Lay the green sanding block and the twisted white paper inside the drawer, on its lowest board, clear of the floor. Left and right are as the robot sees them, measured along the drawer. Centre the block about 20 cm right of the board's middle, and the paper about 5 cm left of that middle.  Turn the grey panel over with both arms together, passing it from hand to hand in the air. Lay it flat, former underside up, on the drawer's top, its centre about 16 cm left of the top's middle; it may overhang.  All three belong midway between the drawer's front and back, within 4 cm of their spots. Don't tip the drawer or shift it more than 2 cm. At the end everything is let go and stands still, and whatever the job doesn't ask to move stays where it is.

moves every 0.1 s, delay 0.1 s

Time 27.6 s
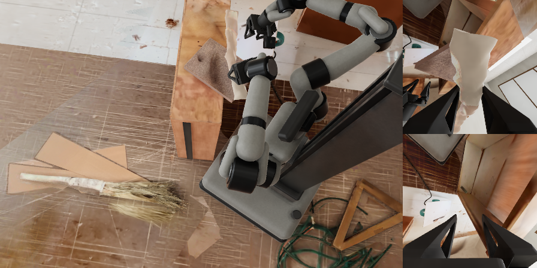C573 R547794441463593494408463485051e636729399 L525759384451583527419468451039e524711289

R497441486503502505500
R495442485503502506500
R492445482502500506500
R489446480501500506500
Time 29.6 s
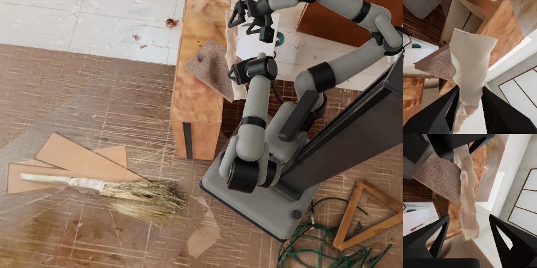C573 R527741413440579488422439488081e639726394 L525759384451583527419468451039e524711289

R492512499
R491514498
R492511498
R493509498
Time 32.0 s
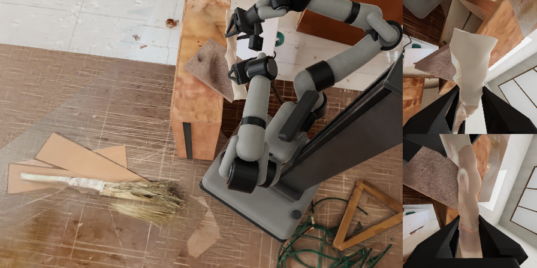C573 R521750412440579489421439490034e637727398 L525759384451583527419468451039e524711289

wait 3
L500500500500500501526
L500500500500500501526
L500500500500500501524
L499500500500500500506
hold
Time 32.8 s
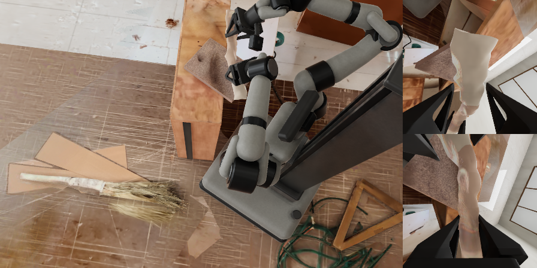C573 R521750412440579489421439490034e637727398 L525759384450582527419468451063e524711289

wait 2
L502495498
L505490496
L508486496
L508485495
L508484494
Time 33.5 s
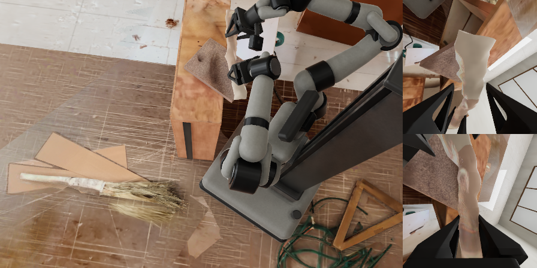C573 R521750412440579489421439490034e637727398 L527756383451582527419468451064e526711289

L508481494501501500500
R508500505499499498490 L509479494
R516501510498498496490 L509479493502502500500
R525501517497497495490 L507480492504502500500
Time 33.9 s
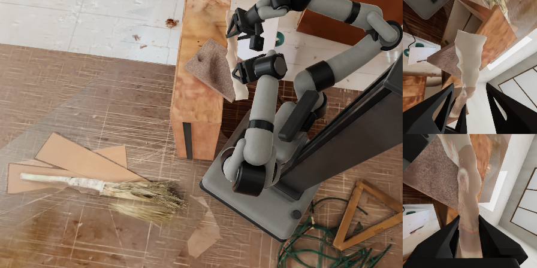C573 R523751413442580487420441489034e637727398 L530750381451582529419469451064e528710287

R530502520498497495490 L504481492505503500500
R532506521498498495490 L501482492507504499500
R531508520498498495490 L499482492508504499500
R530514519498497495490 L497485493508504499500e495508483
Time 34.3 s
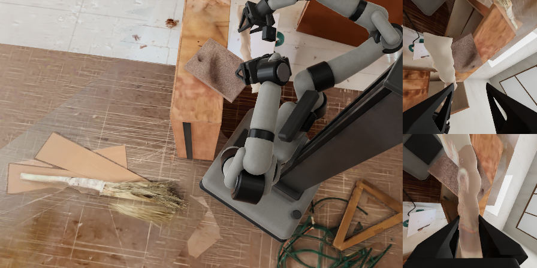C573 R534753420449584482417446487034e638726395 L532743379453580537417473451064e527712282

R528518518498497495490 L497490494506504499500e496507486
R527521518498498494490 L497492494505503500500
R525525518498498494490 L499491494505503500500
R523528516497498495490 L498492494505503500500
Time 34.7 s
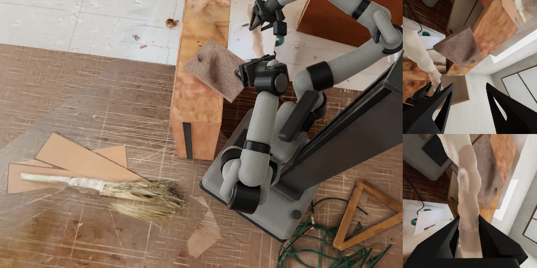C573 R544759426455586477414451484034e639726394 L531738377455577545415479453064e524715277

R521531514496498494490 L497493494505503500500
R517532513496499494490 L496494494505504499500
R514535511495499494490 L496494494505504499500
R512536510495499495490 L496493494506503499500
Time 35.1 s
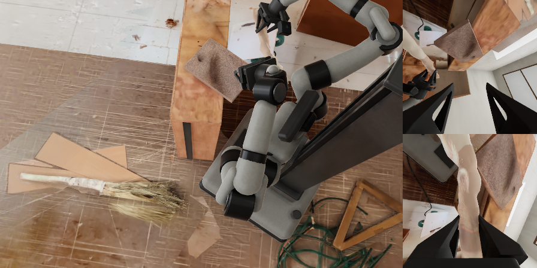C573 R552772431463588472411458485034e637727396 L530734375457573553413482454064e521718273

R507536508494498496490 L496493493506503499500
R503537507494499496490 L496493493506503499500
R501538506493499496490 L495493494505503499500
R498538505493500496490 L495493493505502500500
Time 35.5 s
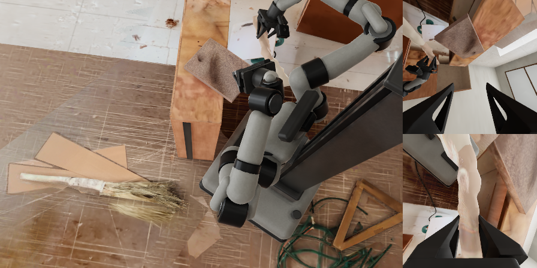C573 R554786434469588465408462487034e634729402 L529731372460569560411487456064e518723269

R496538505493500496490 L495493493505503500500
R494538504493501496490 L496493493506503500500
R493538505494502497490 L495494492506503500500
R491538504495502497490 L495493491506502500500
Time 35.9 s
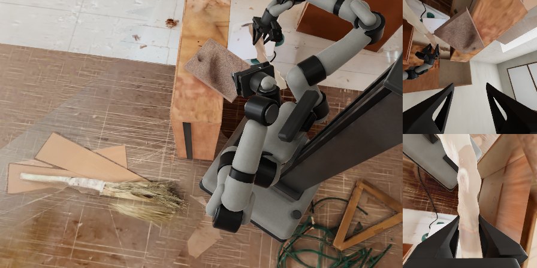C573 R553800435473586457406466491034e630734410 L527728370462564567410490458064e515727266

R490537503495502497490 L495493491505502499500
R489537502495502498490 L495493491505502500500
R488538502495502498490 L494493491506503500500
R488538501495502497490 L494493491506503500500
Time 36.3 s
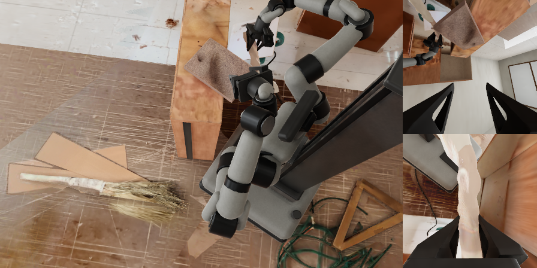C573 R549814437474584453405469496034e626740418 L526724367464559573409494460064e513732263

R487537500496503498490 L493494490505502500500
R486536500497503499490 L494494490505502500500
R486536500497503499490 L495494489506502500500
R485537499497503498490 L494495489506502500500
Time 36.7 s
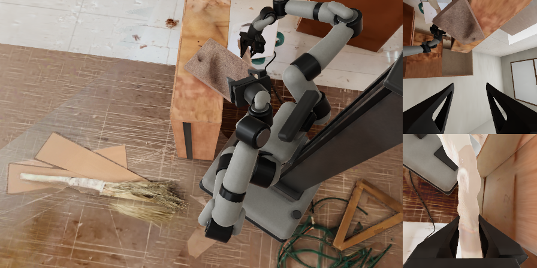C573 R544828437475583450404471501034e621749424 L524720363466552578408498462064e511737260

R484536498497503499490 L494495488506502501500
R484535498498503499490 L493494489505502501500
R485535497498503499490 L494494488505502501500
R484535496498503499490e495532511 L494494487506502500500
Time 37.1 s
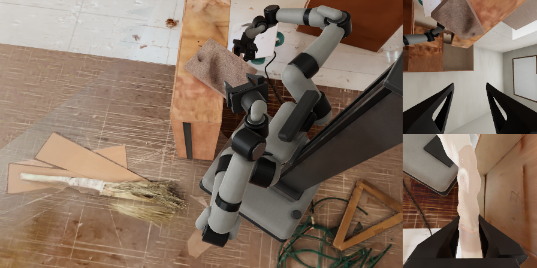C573 R538842436474582448404474506034e617759430 L522718359468546583407500464064e509743257

R484536496498504499490e495534509 L495494486506502500500
R489540491498504498490 L494494486506502501500
R491543489498504497490 L494494486506502501500
R485536493499504499490 L494494485506502501500
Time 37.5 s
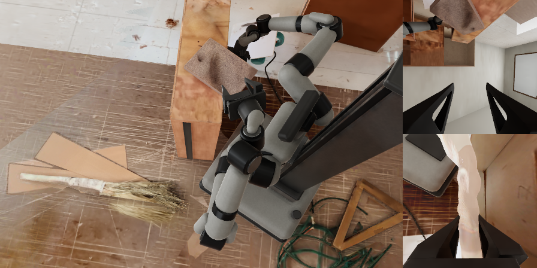C573 R532855435473581449404475511033e614770433 L520715354469538587406502466064e507749255

R483534494499504500490 L495494485506502501500
R483535494499504499490 L496495484506502501500
R483535493500504499490 L496495484506502501500
R483534492500504499490 L496495483506502501500
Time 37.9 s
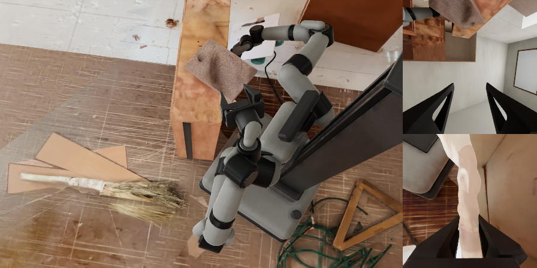C573 R525869433472582450404477517033e611782433 L519713348471531591405504469064e507755253

R483534492500504499490e493537495 L497495483506502502500
R483534492501504498490e493538493 L497495482506502502500
R486536488501504497490 L497495482506502502500
R487538486500504497490 L497495482506502501500
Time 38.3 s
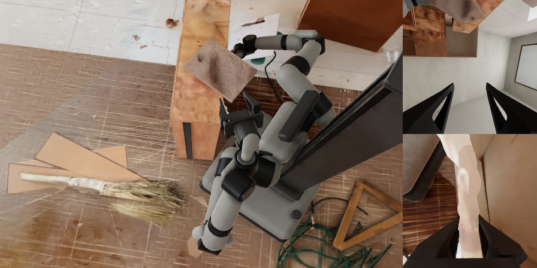C573 R518881431470583454405478522033e607795432 L518711342473523593404504471064e506761251

R485536490501505498490 L498495482506501501500
R484535489501505498490 L499496482506501502500
R483534487502505498490 L500497481506502503500
R484534486502504497490 L500498481506502503500
